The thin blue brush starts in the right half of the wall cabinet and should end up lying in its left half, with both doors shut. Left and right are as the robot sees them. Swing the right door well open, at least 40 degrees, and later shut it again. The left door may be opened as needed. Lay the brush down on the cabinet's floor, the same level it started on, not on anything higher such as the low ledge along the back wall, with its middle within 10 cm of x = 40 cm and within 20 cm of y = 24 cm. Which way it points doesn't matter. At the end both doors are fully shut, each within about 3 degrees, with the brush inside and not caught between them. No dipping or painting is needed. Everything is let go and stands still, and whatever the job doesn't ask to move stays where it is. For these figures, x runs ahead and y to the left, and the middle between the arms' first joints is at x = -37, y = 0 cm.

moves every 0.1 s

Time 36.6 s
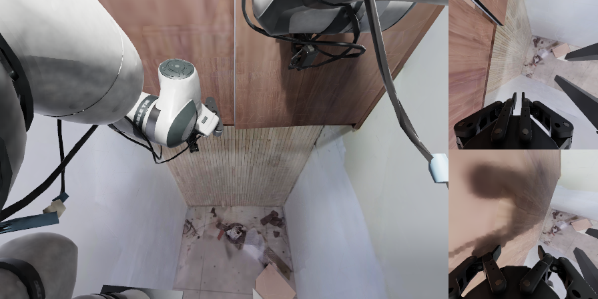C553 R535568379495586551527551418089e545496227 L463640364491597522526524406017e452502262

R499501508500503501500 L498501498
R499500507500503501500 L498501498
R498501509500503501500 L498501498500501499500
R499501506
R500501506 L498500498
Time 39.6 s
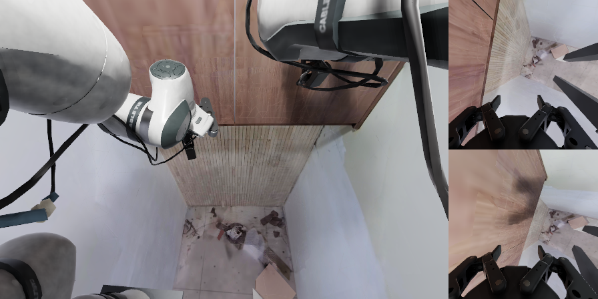C553 R537568362497585552523551417089e542499210 L461641363493597521526522406089e450501262

R501500492
R500500496
hold
hold
hold
hold
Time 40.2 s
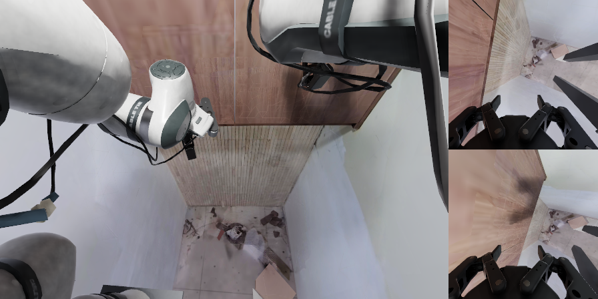C553 R537568361496585552523551417089e542500208 L461641363493597521526522406089e450501262

hold
hold
hold
hold
hold
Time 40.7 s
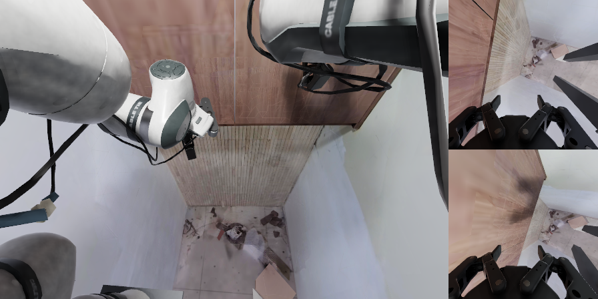C553 R537568360496586552523551417089e542500208 L461641363493597521526522406089e450501262

hold
hold
hold
hold
hold
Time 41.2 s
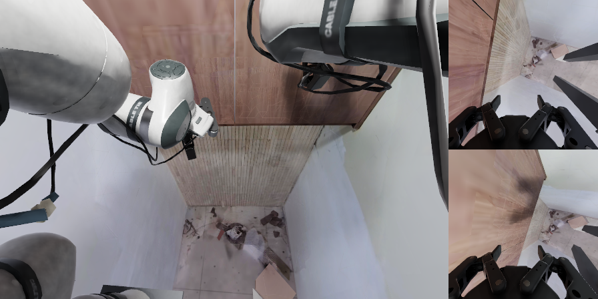C553 R537568360496586552523551417089e542500208 L461641363493597521526522406089e450501262

hold
hold
hold
hold
hold
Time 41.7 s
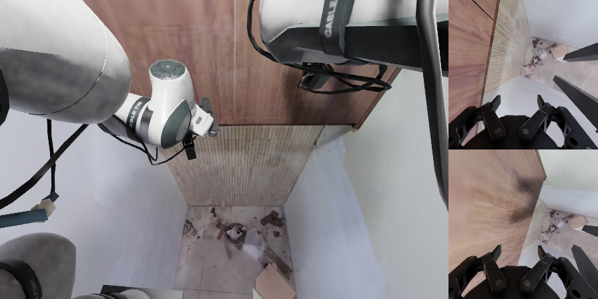C553 R537568360496586552523551417089e542500208 L461641363493597521526522406089e450501262

done
